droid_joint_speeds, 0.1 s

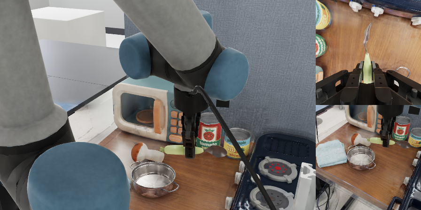R joints -206 -95 142 -139 -89 52, 364 -23 76, 4 -1 -100, -98 -22 -3, 13. Camera -267 -222 479, 83 37 -41, 41 -91 0

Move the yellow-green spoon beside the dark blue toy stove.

[-0.08, -0.08, 0.07, 0.02, 0.01, -0.45, 1.00]
